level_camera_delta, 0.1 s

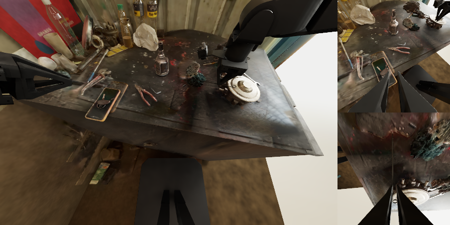R 190 244 274, 2 100 -1, 32 0 95, 9. L -265 164 189, 49 65 58, 77 0 -64, 19. Base. Camera 352, 0 86 50, 100 0 0

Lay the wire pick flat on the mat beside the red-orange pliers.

R470501504500509500491 L500500500500500500501
